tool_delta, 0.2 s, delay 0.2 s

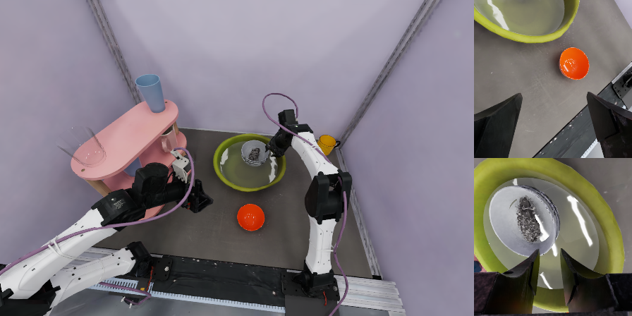R 172 677 572, -8 86 50, 76 38 -52, 28. L -110 588 303, 70 49 52, 71 -35 -61, 88. Camera 827, 2 79 62, 100 -2 0

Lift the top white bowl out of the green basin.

R497504515502500501499 L500500500
